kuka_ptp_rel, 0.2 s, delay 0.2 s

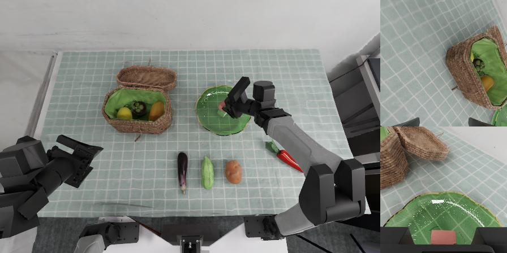R joints 7 109 72 -5 -33 -27, 466 -164 75, 55 62 -57, 76 -65 2, 25. L joints 6 60 66 -62 0 -51, 243 290 210, 57 6 -82, 70 -55 45, 74. Camera 149 0 755, 33 -1 -94, -4 -100 0

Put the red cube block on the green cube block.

R: PTP_REL {A1 -0.11, A2 0.50, A3 -0.77, A4 1.27, A5 -0.14, A6 0.02}
R: GRIP(0.0)
